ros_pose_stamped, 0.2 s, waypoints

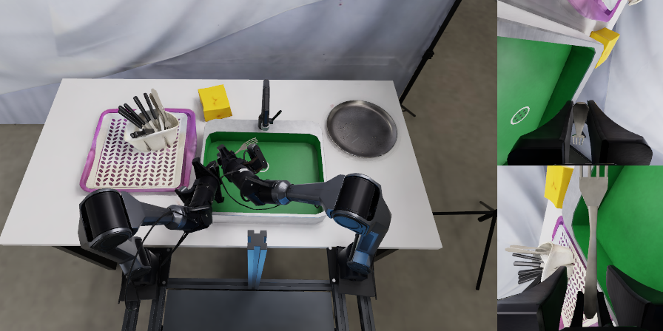R 292 69 143, 72 41 -56, -43 -38 -82, 39. L 275 105 130, 90 -13 -43, 44 38 81, 14. Camera -170 3 974, 47 -1 -88, -2 -100 0
right_pose: {position: {x: 0.2922, y: 0.0686, z: 0.1427}, orientation: {x: -0.791, y: 0.396, z: -0.258, w: 0.389}}
right_gripper: {position: 0.0394}
left_pose: {position: {x: 0.2753, y: 0.1052, z: 0.1297}, orientation: {x: 0.495, y: 0.684, z: 0.250, w: 0.473}}
left_gripper: {position: 0.0142}

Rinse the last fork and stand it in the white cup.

right_pose: {position: {x: 0.2803, y: 0.0607, z: 0.1494}, orientation: {x: -0.792, y: 0.398, z: -0.256, w: 0.386}}
right_gripper: {position: 0.0405}
left_pose: {position: {x: 0.2666, y: 0.1070, z: 0.1335}, orientation: {x: 0.495, y: 0.683, z: 0.252, w: 0.474}}
left_gripper: {position: 0.0000}
